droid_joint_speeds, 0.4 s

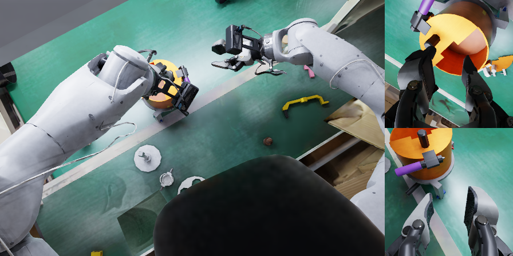R joints -21 -30 14 -82 -27 -42 7, 513 -181 227, 36 83 -43, 92 -40 0, 40. L joints -33 -77 37 -82 60 -43 3, 485 -6 256, 17 -31 -94, -55 76 -35, 29. Camera 192 19 1037, 18 -7 -98, -37 -93 0

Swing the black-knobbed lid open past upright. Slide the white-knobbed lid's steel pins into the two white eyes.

[0.00, 0.00, 0.00, 0.00, 0.00, 0.00, 0.00, 0.67, -0.07, 0.29, 0.10, -0.19, -0.67, 0.24, -0.42, 0.75]
